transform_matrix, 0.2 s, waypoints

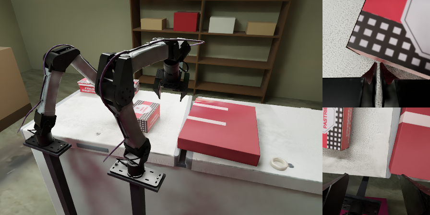R 267 -265 226, 51 15 -85, 20 -98 -5, 87. L 397 -3 30, 31 -78 -55, -93 -38 1, 5. Camera -477 -523 603, 81 33 -48, 38 -93 1
right matrix: 0.836 0.201 0.511 0.267 0.144 -0.978 0.150 -0.265 0.530 -0.052 -0.847 0.226; gripper: 0.087
left matrix: 0.212 -0.926 0.311 0.397 -0.505 -0.376 -0.777 -0.003 0.837 0.008 -0.548 0.030; gripper: 0.005

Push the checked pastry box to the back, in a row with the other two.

right matrix: 0.726 0.343 0.596 0.274 0.241 -0.939 0.246 -0.256 0.644 -0.035 -0.764 0.214
left matrix: 0.184 -0.957 0.224 0.412 -0.535 -0.289 -0.794 -0.028 0.825 0.026 -0.565 0.024; gripper: 0.004
